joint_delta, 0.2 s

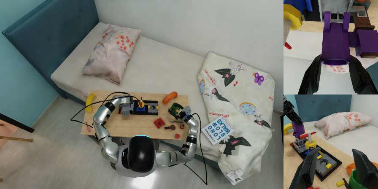R joints -18 -66 -10 12 55 12 60, 333 -215 291, 67 74 0, 74 -67 -1, 58. L joints -86 46 -58 22 37 -47 -65, 386 95 259, 50 -1 -87, -2 100 -2, 43. Camera -105 -14 1226, 48 1 -87, 6 -100 2

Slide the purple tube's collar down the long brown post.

R500500500500500500500501 L518492496487519518510458
